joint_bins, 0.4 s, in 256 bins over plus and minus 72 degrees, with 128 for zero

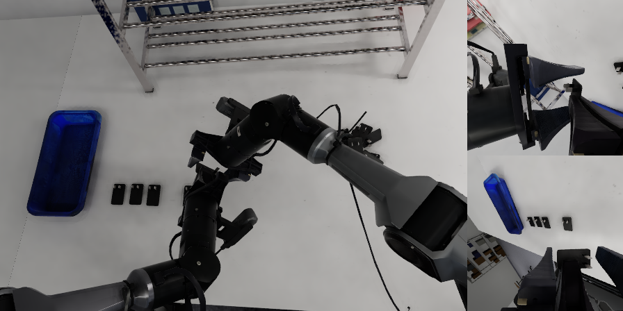R joints 47 127 -115 34 59 48, 285 174 141, -10 63 -77, -23 -77 -60, 71. L joints -62 73 -26 83 57 7, 266 181 148, 88 10 -46, -41 63 -65, 2. Camera 22 20 823, 39 14 -91, 4 -99 -14

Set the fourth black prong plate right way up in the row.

128 128 128 128 128 129 183 128 128 128 128 128 128 0
